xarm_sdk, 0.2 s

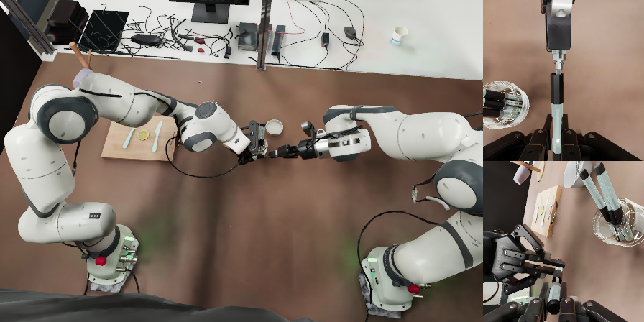R 364 -68 167, -1 89 -45, 23 -44 -87, 15. L 363 19 127, 1 -45 -89, -100 -3 1, 12. Camera -146 23 1168, 43 3 -90, 8 -100 1
right.set_servo_cartesian([364.3, -68.0, 167.3, -117.5, -11.6, 6.8])
right.set_gripper_position(145)
left.set_servo_cartesian([362.7, 19.4, 127.1, 179.6, -26.6, -88.3])
left.set_gripper_position(118)

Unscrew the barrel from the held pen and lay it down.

right.set_servo_cartesian([362.9, -68.9, 166.6, -117.5, -11.6, 7.0])
right.set_gripper_position(2)
left.set_servo_cartesian([361.1, 45.5, 114.7, 179.7, -26.6, -88.6])
left.set_gripper_position(0)
